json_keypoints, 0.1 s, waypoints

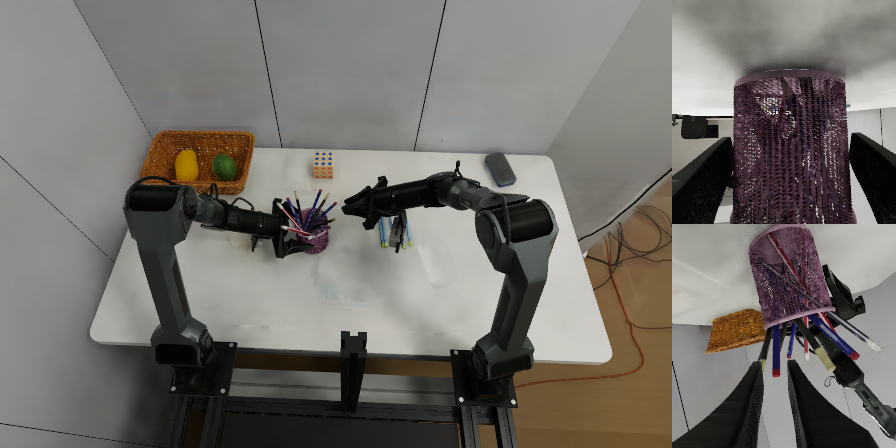R 346 -11 139, 12 87 -48, -95 24 20, 18. L 326 99 53, 13 -86 -49, 99 16 -2, 84. Camera -191 -8 916, 53 3 -85, 3 -100 -1
{"right": {"points": [331.6, -115.6, 196.8, 364.0, -16.1, 135.1, 328.2, -6.8, 142.8]}, "left": {"points": [310.3, 202.0, 112.0, 377.7, 107.3, 51.9, 275.0, 90.2, 53.9]}}

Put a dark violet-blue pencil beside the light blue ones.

{"right": {"points": [333.5, -116.6, 201.6, 366.0, -15.7, 142.0, 328.8, -6.7, 149.9]}, "left": {"points": [310.7, 202.0, 111.6, 374.9, 106.7, 51.7, 278.4, 90.7, 53.5]}}
